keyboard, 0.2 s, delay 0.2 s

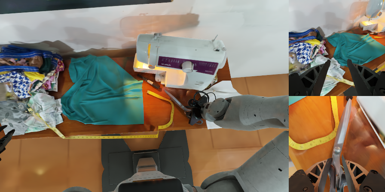R 212 886 152, -34 92 21, 53 0 85, 26. L -507 664 38, 36 58 73, 90 -1 -43, 40. Camera 929, 0 97 24, 100 0 0

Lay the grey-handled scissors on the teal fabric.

R> x26 L> x1
